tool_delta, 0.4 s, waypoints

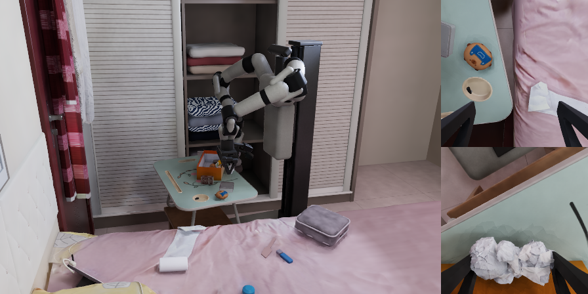R 51 818 1910, -13 99 -2, -12 -4 -99, 67. L 27 668 1565, -1 100 0, 21 0 -98, 79. Camera 851, 0 34 94, 100 0 0

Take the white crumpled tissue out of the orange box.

R503500513500500500517 L500500500500500500501
